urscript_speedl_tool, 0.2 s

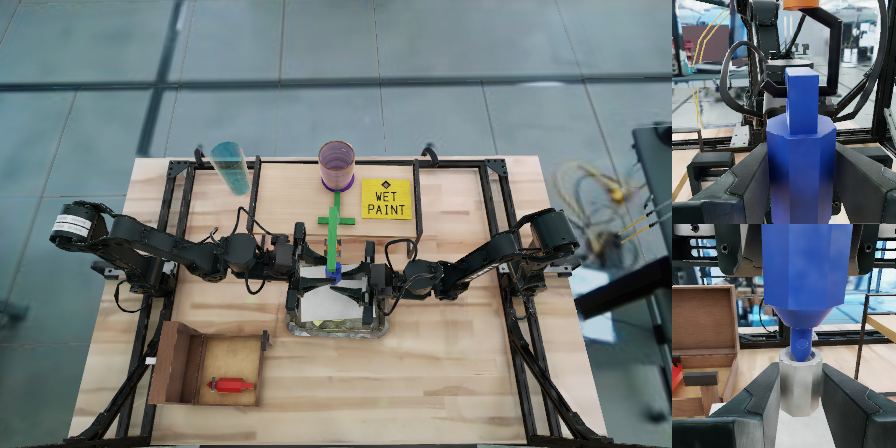R -9 867 260, -100 1 7, 7 0 100, 20. L -18 793 261, 100 0 -6, -6 -1 -100, 32. Camera 1038, -1 91 42, 100 1 0

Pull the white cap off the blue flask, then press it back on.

speedl(in_tool([-0.046, -0.001, -0.003, 0.00, 0.00, 0.00]), a=5) # right
rq_move(255) # right
speedl(in_tool([-0.004, 0.004, 0.001, 0.00, 0.00, 0.02]), a=5) # left
rq_move(255) # left
